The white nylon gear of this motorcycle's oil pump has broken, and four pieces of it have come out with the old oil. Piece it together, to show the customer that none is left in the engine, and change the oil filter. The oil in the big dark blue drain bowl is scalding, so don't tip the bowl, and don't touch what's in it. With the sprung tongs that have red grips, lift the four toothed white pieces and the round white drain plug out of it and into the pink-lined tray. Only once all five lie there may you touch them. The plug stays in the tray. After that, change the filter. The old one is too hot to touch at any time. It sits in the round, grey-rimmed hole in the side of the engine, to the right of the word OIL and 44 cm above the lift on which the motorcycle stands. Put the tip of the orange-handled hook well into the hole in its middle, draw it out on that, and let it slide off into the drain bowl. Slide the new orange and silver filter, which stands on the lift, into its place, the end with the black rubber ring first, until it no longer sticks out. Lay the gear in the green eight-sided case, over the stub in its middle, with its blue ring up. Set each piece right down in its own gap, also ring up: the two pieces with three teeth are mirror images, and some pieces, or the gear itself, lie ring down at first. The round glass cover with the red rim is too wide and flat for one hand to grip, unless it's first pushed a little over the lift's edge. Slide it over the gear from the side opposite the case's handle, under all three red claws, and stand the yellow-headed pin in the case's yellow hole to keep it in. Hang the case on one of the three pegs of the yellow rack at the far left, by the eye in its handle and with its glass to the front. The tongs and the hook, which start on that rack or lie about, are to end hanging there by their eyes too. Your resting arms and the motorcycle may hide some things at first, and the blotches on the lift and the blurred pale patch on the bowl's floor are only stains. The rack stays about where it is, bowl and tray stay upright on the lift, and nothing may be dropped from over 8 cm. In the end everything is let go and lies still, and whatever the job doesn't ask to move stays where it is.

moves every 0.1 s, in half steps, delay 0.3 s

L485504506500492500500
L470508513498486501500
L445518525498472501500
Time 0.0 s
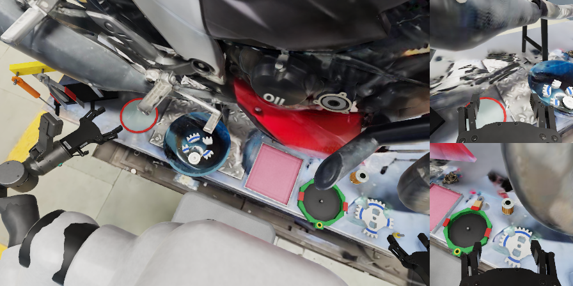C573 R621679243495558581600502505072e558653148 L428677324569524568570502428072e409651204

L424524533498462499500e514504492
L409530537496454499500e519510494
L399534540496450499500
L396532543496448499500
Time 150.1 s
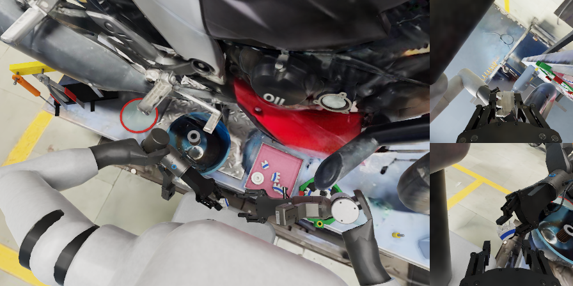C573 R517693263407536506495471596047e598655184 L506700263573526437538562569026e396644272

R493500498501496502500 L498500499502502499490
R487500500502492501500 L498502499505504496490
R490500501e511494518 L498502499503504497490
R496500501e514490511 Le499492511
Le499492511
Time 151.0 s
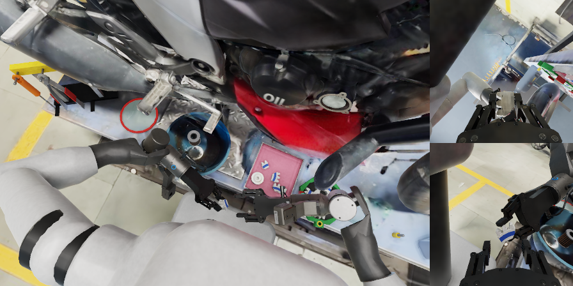C573 R516693263407535503492470595047e599655187 L506700263572526436540560569026e396643273

hold
R486506502498502501500
R471512502
R458516500494500502500
R454518499494500502500e495508520
R463516501e501502518
R475516499
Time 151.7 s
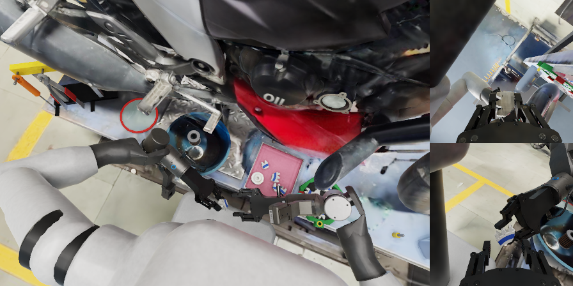C573 R512695263406535503493472596047e598656188 L506700263572526436540560569026e396643273

R488510501498500501460
R494502502498500501460
R500500500500500500465
R500500500500500500468
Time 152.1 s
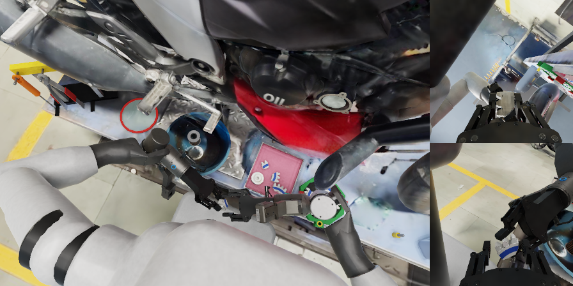C573 R506698264406534503493473596035e597657190 L506700263572526436540560569026e396643273

R500500500500500500468
R500500500500500500468
hold
hold
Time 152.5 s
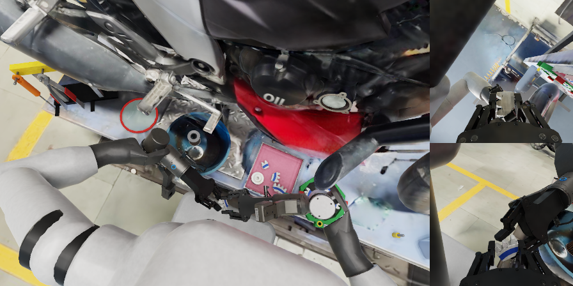C573 R506698264406534503493473596033e597657191 L506700263572526436540560569026e396643273

hold
hold
L500500500500500500514
L500500500500500500513
L500500500500500500511
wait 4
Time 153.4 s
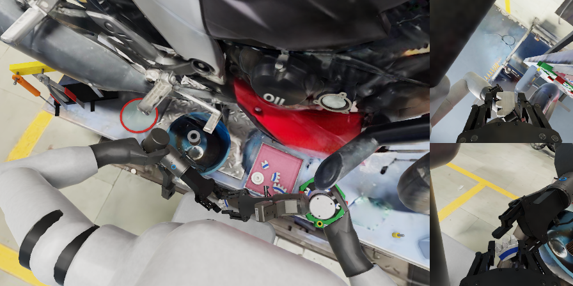C573 R506698264406534503493473596033e597657191 L506700263572526436540560569037e396643273

L489498505
L479498512
L466500520
L461502524e486468515
L469502522e489468518
L475502516
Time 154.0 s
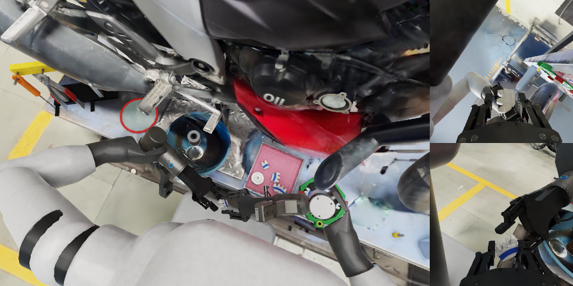C573 R506698264406534503493473596033e597657191 L502699265572526436540560569037e395641274

L490500507
L497500503
hold
hold
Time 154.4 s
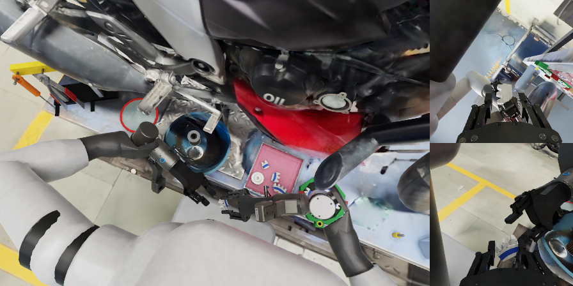C573 R506698264406534503493473596033e597657191 L497700268572526436540560570037e393637276

R514504506492502494490 L503492516495492497500
R529508514486504487490 L505484532488484495500
R559514531476510476490 L504476563477474492500
R578520540469512465490 L506468586470464490500
R595524539473514458490e548458542 L507466602466458489500
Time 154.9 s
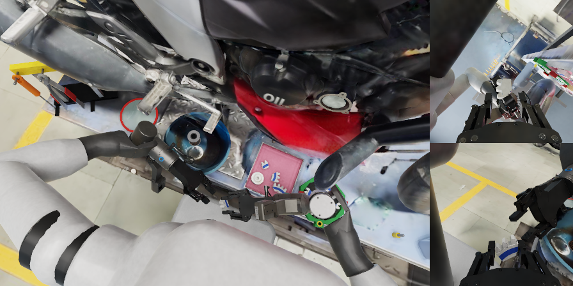C573 R508699265408538502493479597033e599656192 L498698271576522439537562569037e393637275

R600530535478516452490e549450540 L505464603463458488500
R605538517484514446490 L501470602463458488500
R600538506492512444490 L495476597461458488500
R610534493496510445490 L486482596459460489500
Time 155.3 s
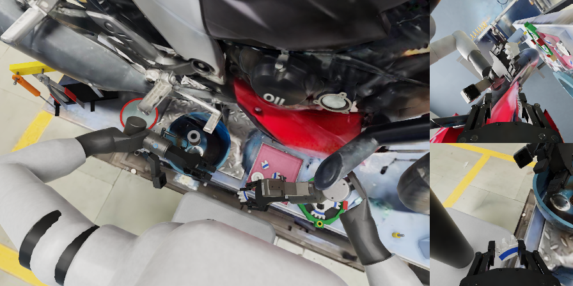C573 R527705271423563501502501600033e605651197 L500689290592502460525576561037e393639274

R616526485499506446490 L481488593458460491500
R624518476501500452490e540438486 L475494593458460491500
R622508468500494458490e538434481 L469498586457462490500
R620506469501494462490 L463504586457464488500
